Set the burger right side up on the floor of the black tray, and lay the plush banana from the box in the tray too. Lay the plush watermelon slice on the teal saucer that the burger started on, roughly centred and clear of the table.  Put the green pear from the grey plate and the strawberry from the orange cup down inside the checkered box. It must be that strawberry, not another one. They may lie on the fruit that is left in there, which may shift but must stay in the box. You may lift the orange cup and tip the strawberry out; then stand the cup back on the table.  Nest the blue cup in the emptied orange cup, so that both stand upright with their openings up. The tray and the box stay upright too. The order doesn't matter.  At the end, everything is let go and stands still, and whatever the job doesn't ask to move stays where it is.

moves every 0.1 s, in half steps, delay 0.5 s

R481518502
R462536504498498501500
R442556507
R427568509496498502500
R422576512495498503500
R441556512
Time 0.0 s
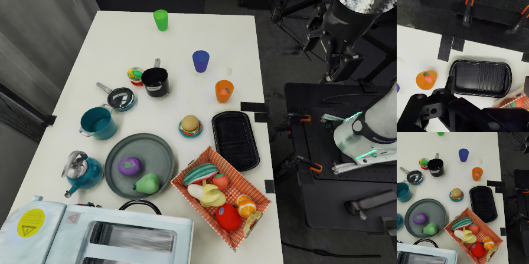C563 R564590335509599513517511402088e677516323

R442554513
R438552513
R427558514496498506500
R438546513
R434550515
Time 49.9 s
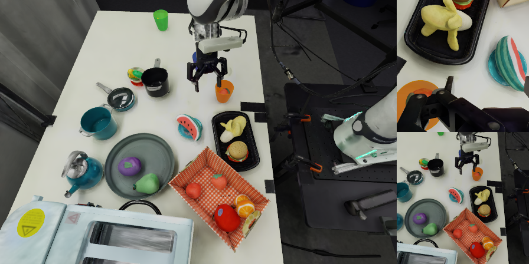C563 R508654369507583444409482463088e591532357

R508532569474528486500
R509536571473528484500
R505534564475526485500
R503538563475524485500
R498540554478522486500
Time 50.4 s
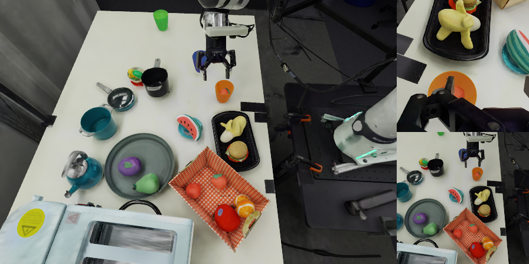C563 R517655381505573431404486477088e591538366

R495540546479520488500
R492538539482518491500
R488532532487516491500
R485530525490514492500
R482528519490512492500
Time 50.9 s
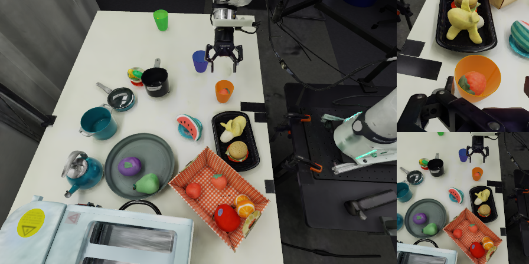C563 R524659393501562421401492492088e591547376

R483528515490512493500
R482530513490512493500
R484532514490512493500
R486532513490512493500
R484528512493510494500
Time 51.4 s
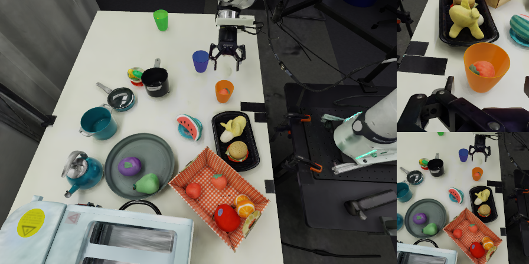C563 R527663398498555416400496500088e592555383

R482522508496508495500
R479518507496508495500
R478514506497506495500
R478512504498506496500
R479514503498506496500
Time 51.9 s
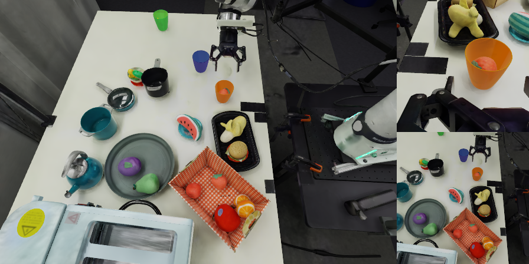C563 R528665400496551414400498503088e592559385

R483514501498506496500
R489514501
R494510501
R498504501
hold
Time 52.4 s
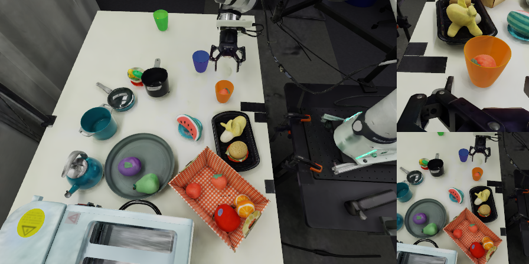C563 R527666400495550414400499505088e592561386

R500496500
R502494499
R502496499
R504496498
R504496498
